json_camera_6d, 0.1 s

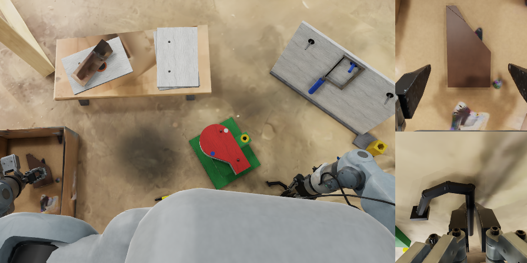R 279 214 1154, -47 40 78, 56 83 -9, 10. L -524 134 1117, -11 -9 99, 94 -32 7, 83. Camera 1190, 0 -20 -98
{"right": {"position": [0.279, 0.214, 1.154], "rotation": [0.682, -0.394, 0.615, 0.557, 0.826, -0.089], "gripper": 0.010}, "left": {"position": [-0.524, 0.134, 1.117], "rotation": [-0.311, -0.943, -0.122, 0.944, -0.321, 0.071], "gripper": 0.083}}

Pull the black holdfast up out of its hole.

{"right": {"position": [0.279, 0.214, 1.154], "rotation": [0.682, -0.394, 0.616, 0.557, 0.826, -0.088], "gripper": 0.029}, "left": {"position": [-0.524, 0.134, 1.117], "rotation": [-0.311, -0.942, -0.122, 0.944, -0.321, 0.072], "gripper": 0.084}}
